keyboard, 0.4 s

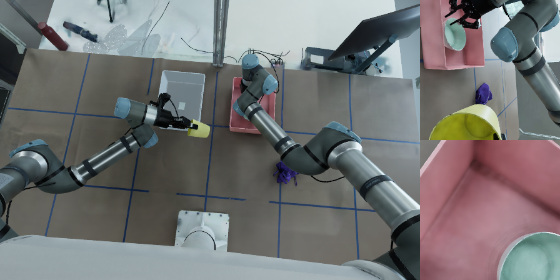R 205 1248 538, 8 98 -18, 41 -20 -89, 26. L -67 988 308, 89 45 -12, 43 -89 -12, 4. Camera 1313, 0 97 24, 100 0 0

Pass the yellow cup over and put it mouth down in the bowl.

R> a12 r65 s34 i7 q3 j15 L> d34 r13 s8 k2 q2 l9 x4
